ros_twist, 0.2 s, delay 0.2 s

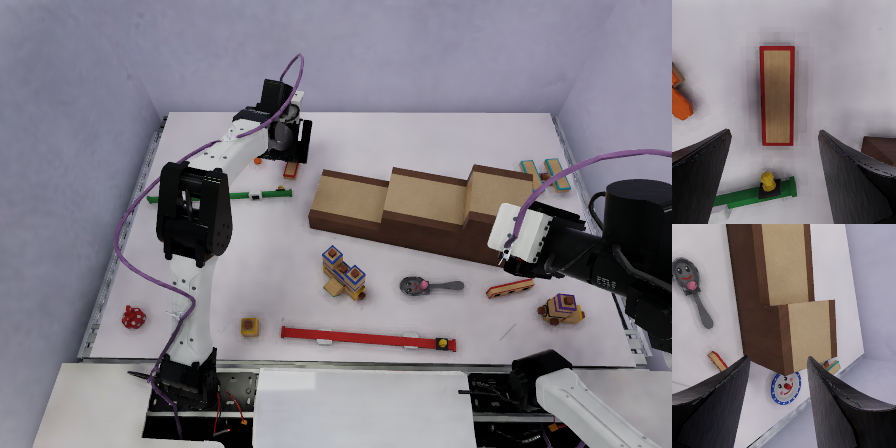R 185 -226 305, 64 51 -57, 75 -28 60, 45. L 542 172 62, 58 -10 -81, -17 -99 -1, 70. Camera -110 32 836, 51 2 -86, 1 -100 -2

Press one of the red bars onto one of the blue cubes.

right_twist: {linear: {x: 0.000, y: 0.000, z: 0.000}, angular: {x: 0.00, y: 0.00, z: 0.00}}
right_gripper: {position: 0.046}
left_twist: {linear: {x: 0.019, y: -0.003, z: -0.035}, angular: {x: 0.00, y: 0.00, z: 0.00}}
left_gripper: {position: 0.070}
